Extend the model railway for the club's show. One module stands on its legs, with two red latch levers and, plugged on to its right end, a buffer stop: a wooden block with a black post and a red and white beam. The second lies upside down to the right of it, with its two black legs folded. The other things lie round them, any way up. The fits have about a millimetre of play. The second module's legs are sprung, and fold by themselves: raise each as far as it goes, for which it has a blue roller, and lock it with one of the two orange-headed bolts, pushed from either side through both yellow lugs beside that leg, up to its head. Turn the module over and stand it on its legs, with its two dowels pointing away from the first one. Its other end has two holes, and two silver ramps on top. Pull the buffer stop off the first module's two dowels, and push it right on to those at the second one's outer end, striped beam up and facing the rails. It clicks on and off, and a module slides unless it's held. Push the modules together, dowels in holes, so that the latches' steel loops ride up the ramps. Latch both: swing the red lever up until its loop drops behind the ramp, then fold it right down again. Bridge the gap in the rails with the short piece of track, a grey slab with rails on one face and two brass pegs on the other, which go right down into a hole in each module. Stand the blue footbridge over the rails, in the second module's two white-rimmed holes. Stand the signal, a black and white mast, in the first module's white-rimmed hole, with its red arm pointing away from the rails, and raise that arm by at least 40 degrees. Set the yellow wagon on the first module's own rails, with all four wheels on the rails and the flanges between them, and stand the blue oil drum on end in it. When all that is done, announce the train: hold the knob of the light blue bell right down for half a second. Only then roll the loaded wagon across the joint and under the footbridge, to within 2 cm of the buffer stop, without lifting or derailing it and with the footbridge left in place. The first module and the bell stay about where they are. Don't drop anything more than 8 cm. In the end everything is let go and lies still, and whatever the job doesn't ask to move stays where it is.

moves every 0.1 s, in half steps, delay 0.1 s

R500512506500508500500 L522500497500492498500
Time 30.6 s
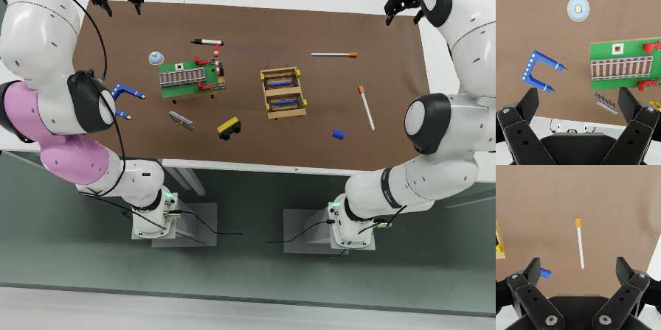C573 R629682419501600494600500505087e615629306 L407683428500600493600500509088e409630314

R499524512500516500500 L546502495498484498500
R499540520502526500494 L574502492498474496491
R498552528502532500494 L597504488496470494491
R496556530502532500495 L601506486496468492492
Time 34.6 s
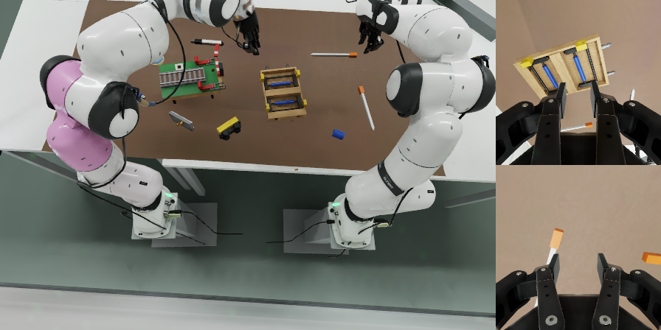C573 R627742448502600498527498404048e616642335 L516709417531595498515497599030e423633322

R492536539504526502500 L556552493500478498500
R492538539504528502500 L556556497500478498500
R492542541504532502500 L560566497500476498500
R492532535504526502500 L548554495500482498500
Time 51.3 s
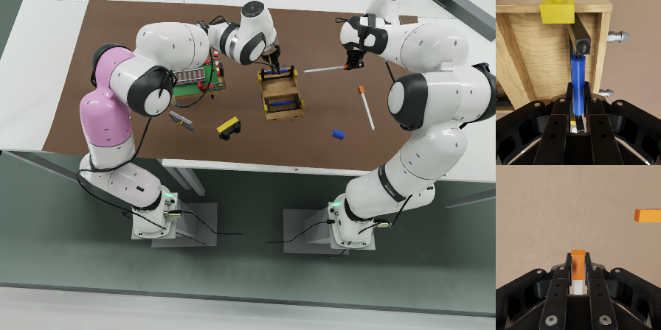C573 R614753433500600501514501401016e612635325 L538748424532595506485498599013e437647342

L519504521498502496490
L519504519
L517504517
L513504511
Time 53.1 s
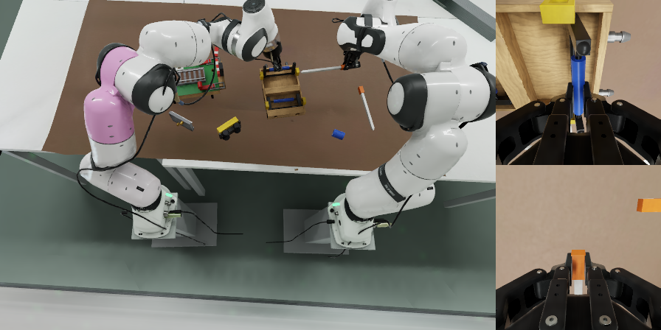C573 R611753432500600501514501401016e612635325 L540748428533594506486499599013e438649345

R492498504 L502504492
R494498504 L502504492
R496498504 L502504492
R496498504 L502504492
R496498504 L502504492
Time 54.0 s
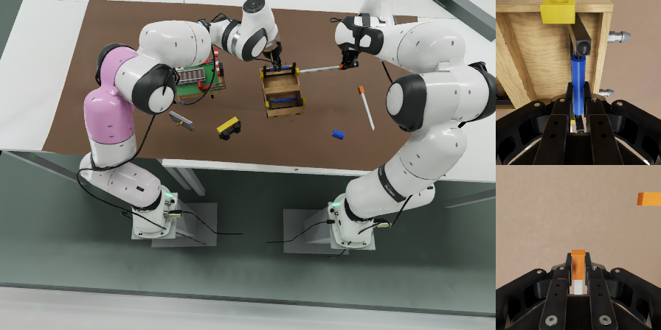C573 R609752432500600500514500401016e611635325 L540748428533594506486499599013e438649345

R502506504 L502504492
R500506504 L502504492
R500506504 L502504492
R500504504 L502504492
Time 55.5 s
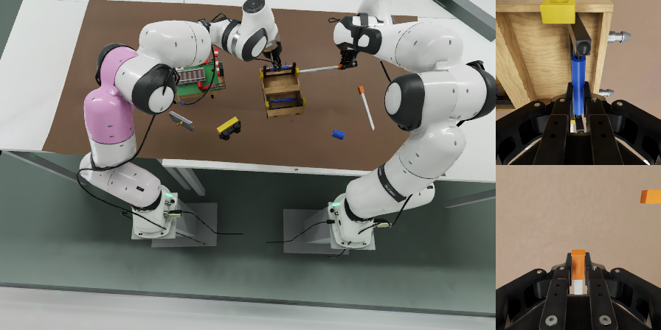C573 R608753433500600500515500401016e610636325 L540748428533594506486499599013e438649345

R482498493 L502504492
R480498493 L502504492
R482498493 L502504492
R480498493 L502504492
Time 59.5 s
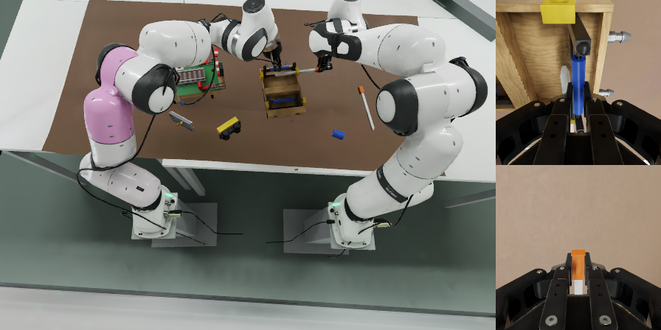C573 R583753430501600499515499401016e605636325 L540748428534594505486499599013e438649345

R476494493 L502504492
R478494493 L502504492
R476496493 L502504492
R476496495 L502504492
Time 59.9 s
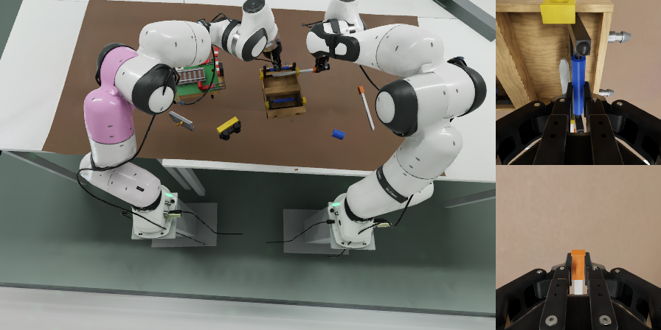C573 R580753429501600499515499401016e604636325 L540748428534594505486499599013e438649345

R478496495 L502504492
R478496495 L502504492
R476496495 L502504492
R478496495 L502504492
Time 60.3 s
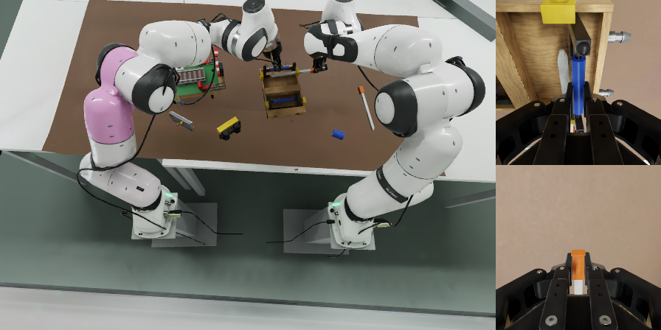C573 R578753429501600499515499401016e604636324 L540748428534594505486499599013e438649345

R476496497 L502504492
R476498497 L502504492
R478498497 L502504492
R476498497 L502504492
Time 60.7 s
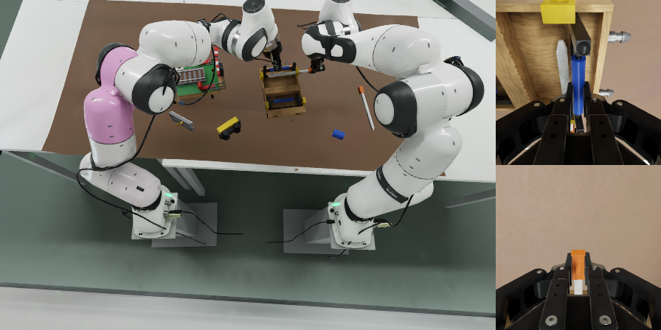C573 R576753428501600499515499401016e603636324 L540748428534594505486499599013e438649345

R476498497 L502504492
R476500497 L502504492
R480500497 L502504492
R486500499 L502504492
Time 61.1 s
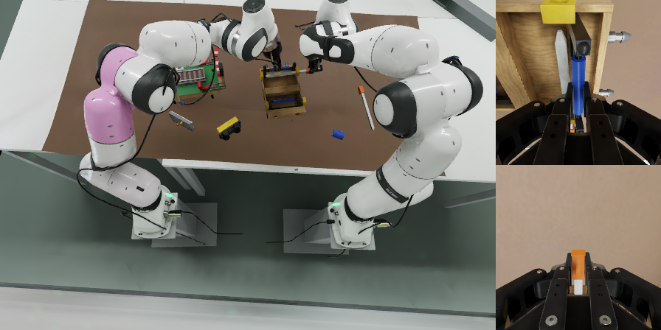C573 R573753428501600499515499401016e603636324 L540748428534594505486499599013e438649345

R490500499 L502504492
R492500500 L502504492
R492500500 L502504492
R492500500 L502504492
R494500500 L502504492
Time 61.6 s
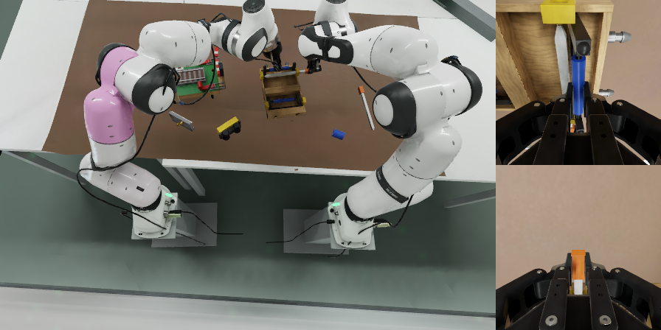C573 R572753427501600499514499401016e603636324 L540748428534594505486499599013e438649345

L502504492
L502504492
R504500502 L502504492
R504500502 L502504492
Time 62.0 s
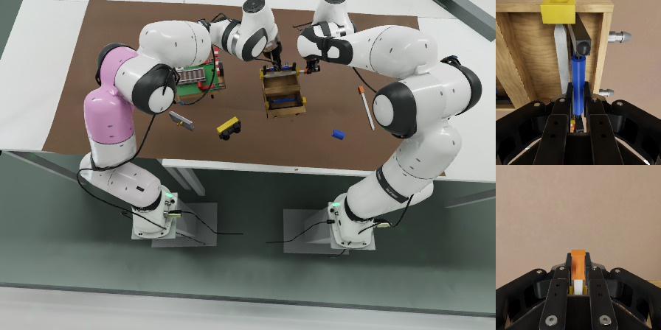C573 R571753427501600500514499401016e603636324 L540748428534594505486499599013e438649345

R504500502 L502504492
L502504492
L502504492
L502504492
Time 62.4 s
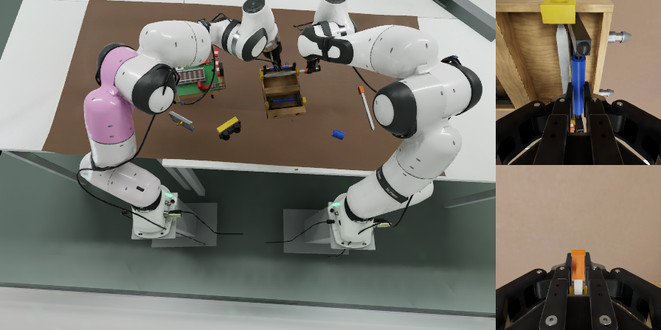C573 R572753428500600500514500401016e603636324 L540748428534594505486499599013e438649345

L502504492
R494498498 L502504492
R488498497 L502504492
R488498497 L502504492
R484498497 L502504492
R482498497 L502504492
R482498497 L502504492
R480498497 L502504492
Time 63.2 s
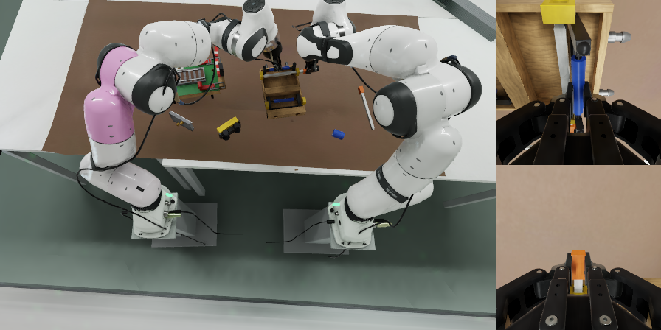C573 R570753427500600500515500401016e603636324 L540748428534594505486499599013e438649345

R478500497 L502504492
R478500497 L502504492
R476500497 L502504492
R474500495 L502504492
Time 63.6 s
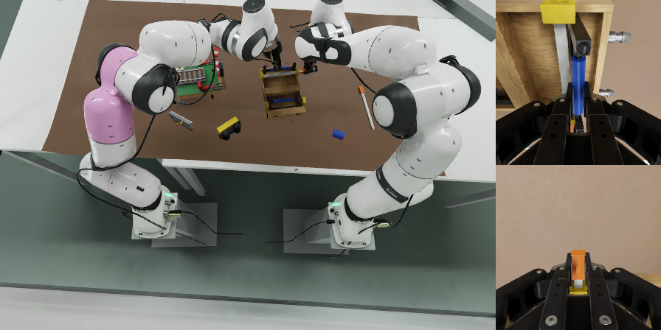C573 R568753427500600500514500401016e602636324 L540748428534594505486499599013e438649345

R474500495 L502504492
R470500496 L502504492
R468500496 L502504492
R472500498 L502504492
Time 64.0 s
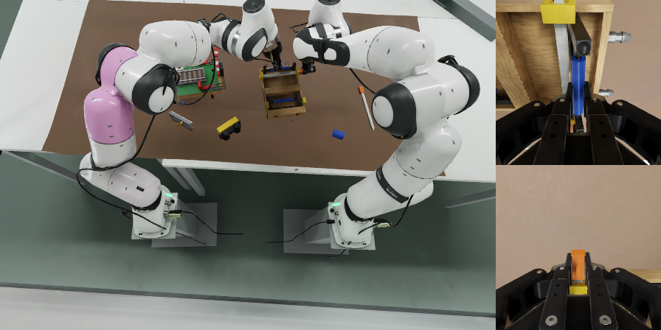C573 R566753427500600500514500401016e602636324 L540748428534594505486499599013e438649345

R472500498 L502504492
R470500496 L502504492
R468500496 L502504492
R468500496 L502504492
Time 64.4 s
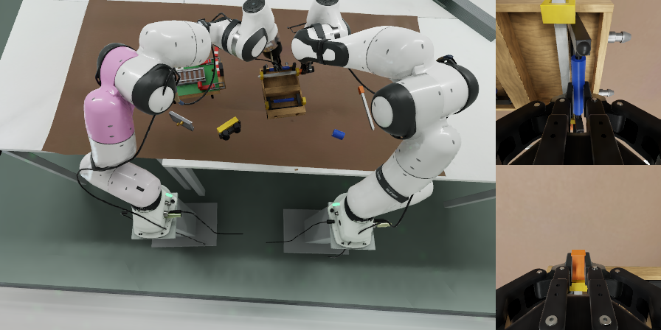C573 R565753427501600501514501401016e602636324 L540748428534594505486499599013e438649345

R468500496 L502504492
R468500496 L502504492
R468500496 L502504492
R468500496 L502504492
R468500496 L502504492
R468500496 L502504492
R468500496 L502504492
R484500497 L502504492500502500515
R500500500500500500490 L502504492500502500515
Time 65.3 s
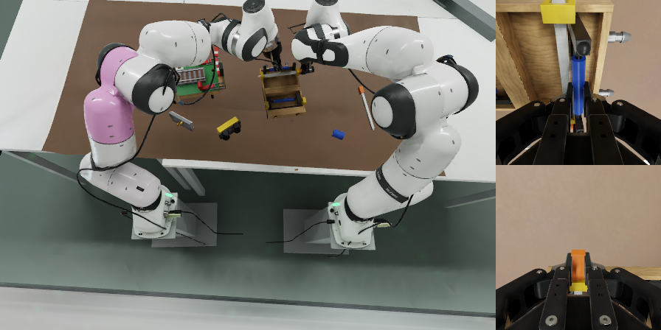C573 R565753427501600501514501401016e602636324 L540748428534594505486499599013e438649345

L496486492500502500515
L488468493500500500507
R500500500500500500514 L478440495
R500500500500500500513 L470418496
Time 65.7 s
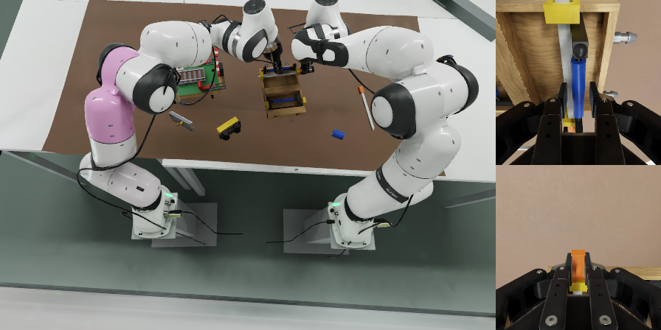C573 R565753427501600501514501401016e602636324 L541749427534594504486500599028e438649345

R500478500500500500513 L461404488
R500456498500500500506 L457400480
R500438496 L469434454
R501424490 L480474427
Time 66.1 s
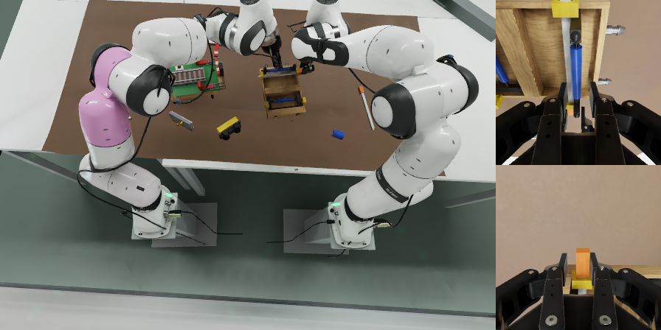C573 R565751428501600502514502401029e602636324 L539739426535594505486500599028e436646342

R501426486 L485502419
R513436481498492500500 L491518412
R525452475496484500500 L493520414
R532464472496478498500 L493516418504494500500
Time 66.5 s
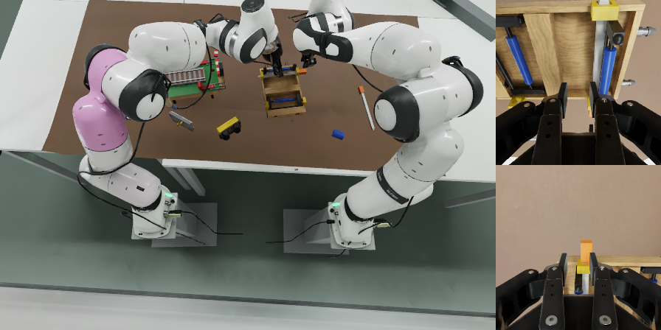C573 R565742429501600503515503401029e602635322 L540742416534594502489502599028e435643337

R546482469496470498500 L495514414506494500500
R558494467496462500500 L493514412506494500500
R558500465496464500500 L492506424506494500500
R568506460496458500505 L488502433506494500500
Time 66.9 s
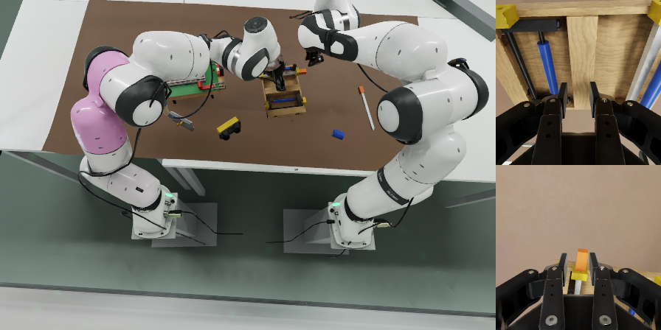C573 R571741429501600502529502404029e604634320 L543748403534594502489502599028e435641334

R572506458498454500505 L489500441506494500500
R576508456500448500507 L486492461506494500500
R580510455500446502500 L485484477504494500500
R579510453500444502505 L483478491504494500500
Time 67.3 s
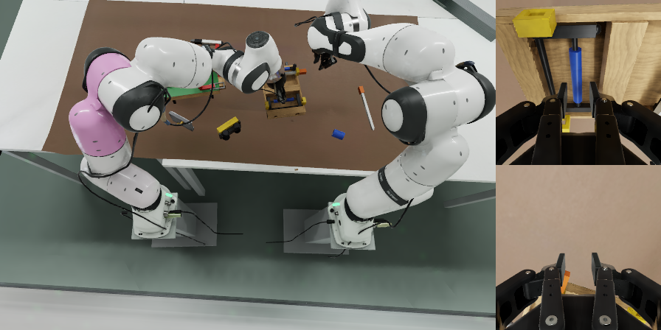C573 R581743427501600501550500413035e606633318 L544752395534594502489502599028e436640332

R579510453500442502500 L482474497506492500500
R578510455502442502500 L484474497506494500500
R578510455502444502500 L484474497506494500500
R576510456502444500500 L484478497504496500500
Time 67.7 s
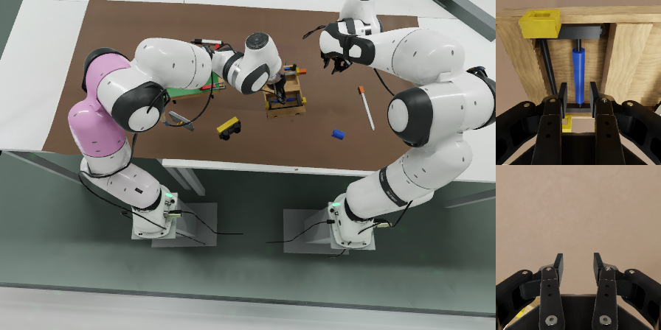C573 R593746424501600501572500431039e609632316 L543751395535594503488502599028e435639331

R576508456500444500500 L486484497
R576508456500442500505 L490492501
R578508455500442500505 L496500502
R578510457502442500507 L500504504
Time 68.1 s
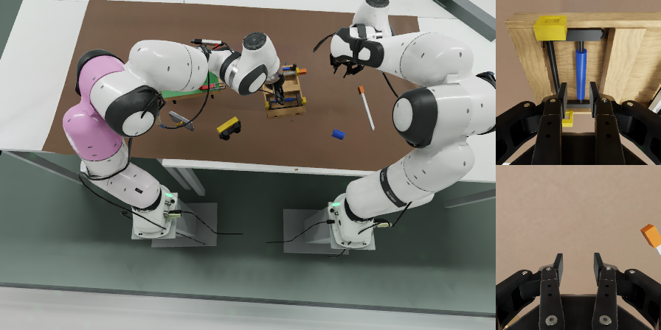C573 R604749421501600501589500454042e611631314 L541748394534594505487500599028e434637328

R578510457502444500500 L502506506
R576510456502444500500 L504504504
R570508458500448500500 L506504504
R552502461500460502500 L506504502
